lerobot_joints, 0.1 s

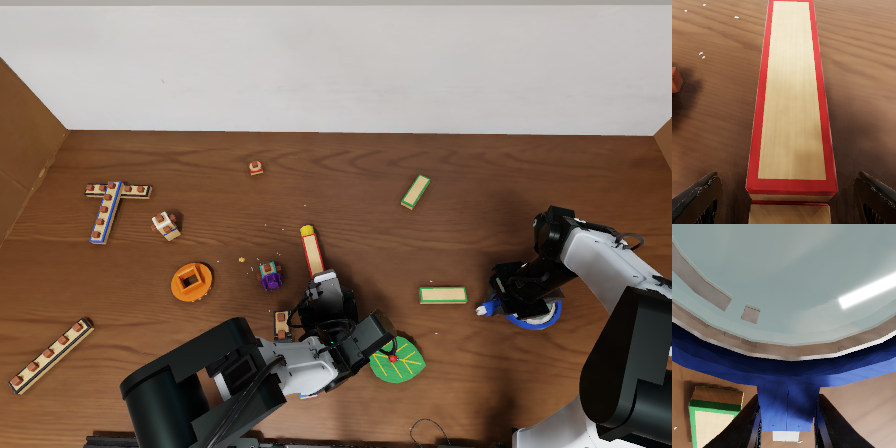R joints -14 105 65 -60 -13 59, 277 -285 41, -9 26 -96, -96 -27 2, 23. L joints -58 109 41 5 -56 -60, 302 55 28, 83 25 -49, 30 -95 2, 61. Camera 54 4 754, 49 3 -87, 3 -100 -2
{"right_j1.pos": -13.5, "right_j2.pos": 105.0, "right_j3.pos": 65.3, "right_j4.pos": -59.5, "right_j5.pos": -12.9, "right_j6.pos": 58.8, "right_grip.pos": 26, "left_j1.pos": -57.5, "left_j2.pos": 108.8, "left_j3.pos": 40.8, "left_j4.pos": 4.8, "left_j5.pos": -56.0, "left_j6.pos": -60.1, "left_grip.pos": 68}

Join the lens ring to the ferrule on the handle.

{"right_j1.pos": -13.7, "right_j2.pos": 103.6, "right_j3.pos": 66.9, "right_j4.pos": -59.9, "right_j5.pos": -12.8, "right_j6.pos": 58.7, "right_grip.pos": 0, "left_j1.pos": -56.3, "left_j2.pos": 109.6, "left_j3.pos": 40.7, "left_j4.pos": 6.5, "left_j5.pos": -54.8, "left_j6.pos": -57.8, "left_grip.pos": 70}
